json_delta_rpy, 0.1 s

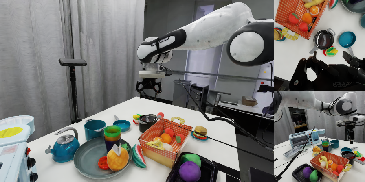R 726 -273 207, 0 -1 -100, 86 51 -1, 88. Camera 341 437 472, 53 -81 -26, -83 -56 5

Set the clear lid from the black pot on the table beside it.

{"arm": {"position": {"x": -1.5, "y": 2.4, "z": -4.8}, "rotation": {"roll": -1.3, "pitch": 0.8, "yaw": -0.1}, "grip": 0.54}}
